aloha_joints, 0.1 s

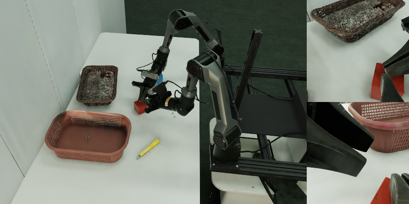R joints 23 131 -53 -53 -61 12, 359 8 76, 33 89 -30, 94 -35 0, 4. L joints -43 114 -28 -8 -59 3, 322 43 110, 75 -54 -39, -58 -81 0, 30. Camera 215 966 968, 6 -73 -69, -100 -9 1
[-0.748, 1.991, -0.485, -0.142, -1.038, 0.045, 0.30, 0.398, 2.283, -0.925, -0.921, -1.061, 0.201, 0.04]

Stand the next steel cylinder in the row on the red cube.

[-0.774, 2.040, -0.504, -0.179, -1.033, 0.046, 0.30, 0.374, 2.321, -0.961, -0.954, -1.121, 0.216, 0.01]
